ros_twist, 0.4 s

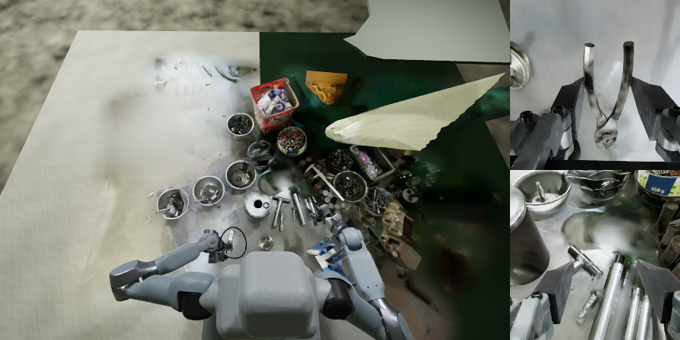R 409 -288 301, 69 40 -60, 51 -86 2, 57. L 203 180 134, 2 -24 -97, 3 97 -24, 39. Camera 60 46 1557, 41 -1 -91, -1 -100 1

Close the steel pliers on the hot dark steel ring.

right_twist: {linear: {x: 0.012, y: 0.085, z: 0.101}, angular: {x: -0.02, y: 0.03, z: 0.46}}
right_gripper: {position: 0.029}
left_twist: {linear: {x: 0.073, y: -0.060, z: 0.199}, angular: {x: -0.32, y: 0.48, z: 0.71}}
left_gripper: {position: 0.000}
